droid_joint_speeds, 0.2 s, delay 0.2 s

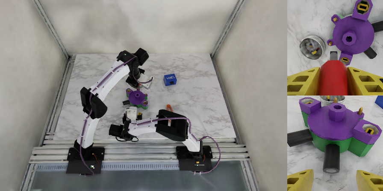R joints 80 122 75 -39 63 80, 223 37 54, 88 -15 -45, -13 -99 9, 51. L joints -38 126 135 -86 0 79, 356 14 191, 16 -14 -98, -85 48 -21, 30. Camera -171 -4 943, 51 -2 -86, -1 -100 1

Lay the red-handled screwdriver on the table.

[0.09, -0.05, 0.30, -0.53, 0.00, 0.20, 0.44, 0.10, 0.09, 0.08, 0.11, 0.00, -0.26, 1.00]
